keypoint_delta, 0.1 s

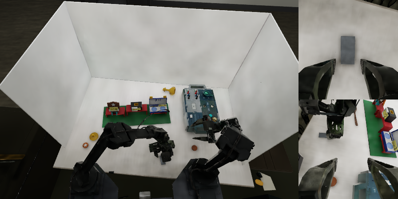R 256 876 389, -77 64 9, -7 -22 97, 63. L 84 1039 307, 4 97 -26, -99 0 -17, 46. Camera 1059, 0 82 57, 100 -1 0

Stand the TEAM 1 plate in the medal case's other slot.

R500500500500501496500499504 L500508498495500499504499499
